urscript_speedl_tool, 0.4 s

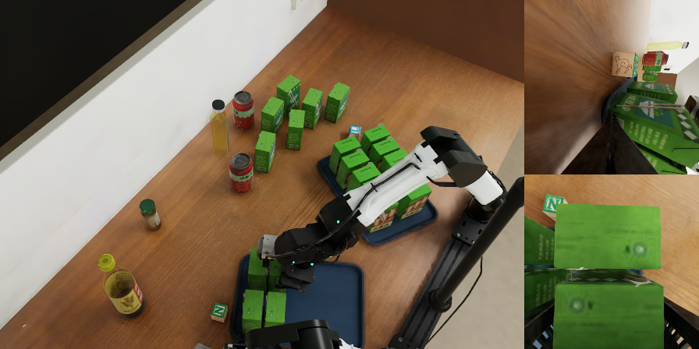R 45 1033 468, -46 89 8, 11 -4 99, 79. L -42 1082 326, 7 46 89, 5 -89 46, 0. Camera 1101, 0 82 58, 100 0 0

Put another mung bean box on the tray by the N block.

speedl(in_tool([0.073, 0.040, -0.166, 0.05, 0.08, 0.04]), a=5) # right
rq_move(51) # right
speedl(in_tool([0.000, 0.001, -0.001, 0.00, 0.00, 0.00]), a=5) # left
rq_move(255) # left
